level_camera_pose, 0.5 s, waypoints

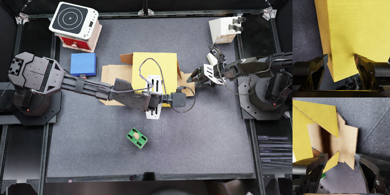R 187 951 348, -70 71 0, 71 70 -2, 54. L 36 885 280, 22 90 38, 2 -39 92, 54. Camera 1010, -1 96 29, 100 1 0
R547738337430571500571570498054 L509721320522590538502461592054

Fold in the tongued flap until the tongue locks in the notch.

R546736337428569501569572498054 L509727318519591536504462593054
